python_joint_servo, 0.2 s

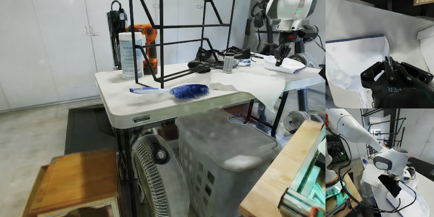R joints -28 24 -27 -111 16 132 -56, 497 373 44, -1 2 -100, -99 15 1, 12. Camera -636 51 253, 59 68 -43, 75 -66 -1
arm.servo_j([-0.487, 0.415, -0.477, -1.934, 0.287, 2.305, -0.984])
arm.gripper.move(0.012)

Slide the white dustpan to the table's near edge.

arm.servo_j([-0.454, 0.361, -0.504, -2.015, 0.244, 2.324, -0.935])
arm.gripper.move(0.000)
